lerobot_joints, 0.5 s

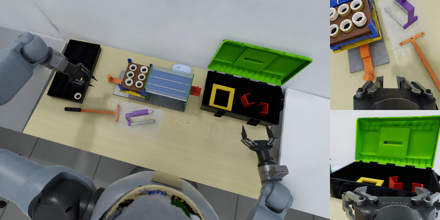R joints -93 76 59 117 18 -12 -35, 419 -331 117, 93 27 -26, 28 -96 0, 103. L joints 120 10 -75 -82 -23 -23 68, 429 443 123, 10 -39 -91, -95 24 -21, 29. Camera 124 8 948, 30 8 -95, 25 -97 0
{"right_j1.pos": -93.2, "right_j2.pos": 76.1, "right_j3.pos": 58.8, "right_j4.pos": 116.8, "right_j5.pos": 18.3, "right_j6.pos": -11.9, "right_j7.pos": -34.7, "right_grip.pos": 100, "left_j1.pos": 120.2, "left_j2.pos": 9.9, "left_j3.pos": -74.6, "left_j4.pos": -81.5, "left_j5.pos": -22.9, "left_j6.pos": -23.5, "left_j7.pos": 68.0, "left_grip.pos": 29}

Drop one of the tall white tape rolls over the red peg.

{"right_j1.pos": -93.2, "right_j2.pos": 76.1, "right_j3.pos": 58.8, "right_j4.pos": 116.8, "right_j5.pos": 18.3, "right_j6.pos": -11.9, "right_j7.pos": -34.7, "right_grip.pos": 100, "left_j1.pos": 121.0, "left_j2.pos": 20.5, "left_j3.pos": -75.8, "left_j4.pos": -81.3, "left_j5.pos": -24.4, "left_j6.pos": -22.3, "left_j7.pos": 69.6, "left_grip.pos": 28}
